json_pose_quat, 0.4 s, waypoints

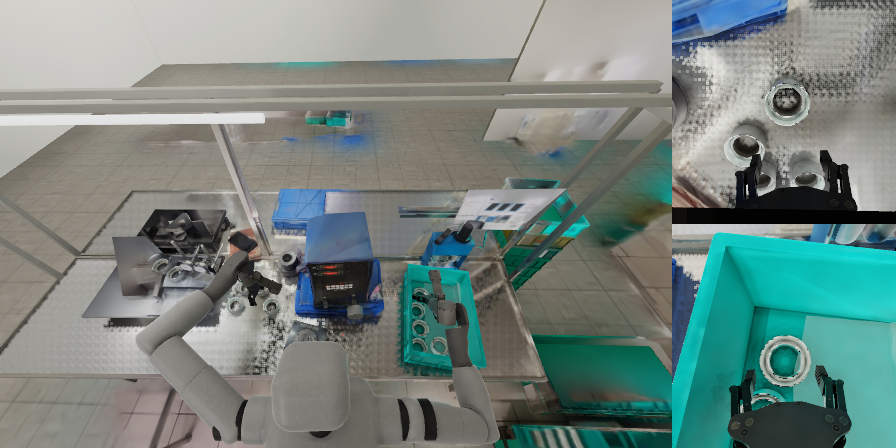R 471 -429 65, 63 1 -78, 1 -100 -1, 72. L 456 321 108, 0 0 -100, -98 21 0, 72. Camera -51 -53 1168, 66 2 -75, 0 -100 -2
{"right": {"position": [0.471, -0.429, 0.065], "rotation": [0.003, -0.943, -0.002, -0.333], "gripper": 0.072}, "left": {"position": [0.456, 0.321, 0.108], "rotation": [0.001, 0.628, -0.779, -0.002], "gripper": 0.072}}

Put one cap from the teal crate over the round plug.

{"right": {"position": [0.469, -0.430, 0.039], "rotation": [0.003, -0.944, -0.003, -0.331]}, "left": {"position": [0.456, 0.322, 0.108], "rotation": [0.002, 0.628, -0.778, -0.003]}}
